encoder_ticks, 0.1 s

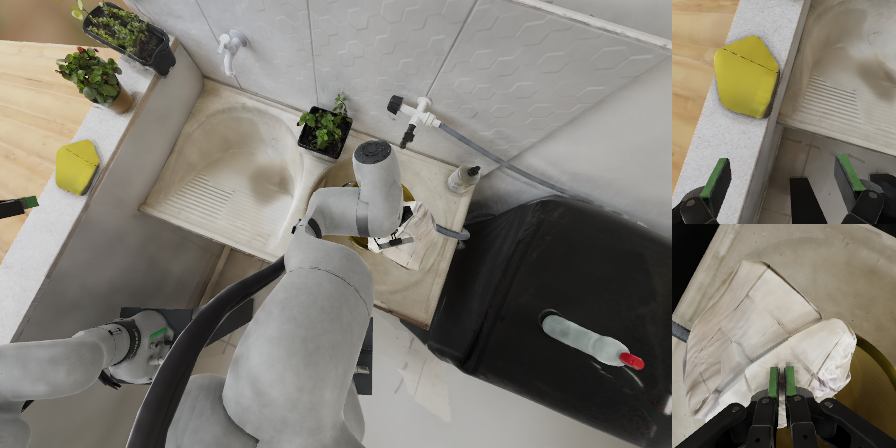R joints -64 -12 49 -147 -14 128 160, 352 -476 155, -27 -27 -92, -28 94 -19, 9. L joints 5 -62 5 -160 1 126 12, 351 359 395, 48 0 -88, -1 -100 -1, 91. Camera 232 -336 929, 16 3 -99, 4 -100 -2
1314,1916,2602,372,1889,3502,3863,9,2110,1342,2109,230,2056,3486,2180,91

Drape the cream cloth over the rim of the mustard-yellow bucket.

1313,1920,2603,376,1890,3500,3863,0,2110,1342,2109,230,2056,3486,2180,91
